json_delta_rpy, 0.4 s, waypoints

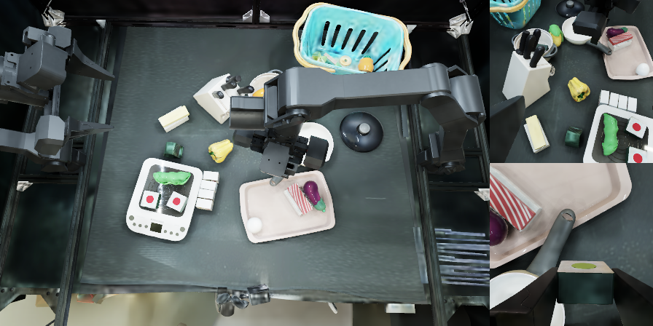R -18 -51 117, -14 4 -99, 31 95 -1, 34. L 17 245 315, 7 -76 -64, -100 -9 0, 86. Camera -212 20 767, 27 0 -96, 0 -100 0

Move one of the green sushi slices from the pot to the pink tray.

{"right": {"position": {"x": -80.0, "y": 10.1, "z": -45.0}, "rotation": {"roll": 0.8, "pitch": 0.6, "yaw": 12.2}, "grip": 0.34}, "left": {"position": {"x": -0.1, "y": 0.4, "z": -0.2}, "rotation": {"roll": 0.3, "pitch": 0.1, "yaw": 0.3}}}
